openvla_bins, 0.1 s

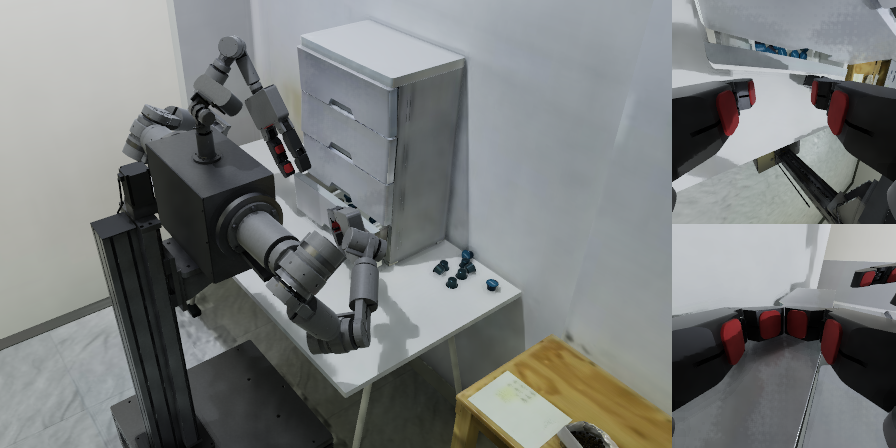R -2 11 2153, -26 -14 95, -26 -94 -21, 1. L -136 -186 2182, 43 89 16, 45 -6 -89, 106. Camera 1316, 0 -83 -56

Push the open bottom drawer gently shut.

133 126 130 128 128 128 0 128 128 128 128 128 128 255
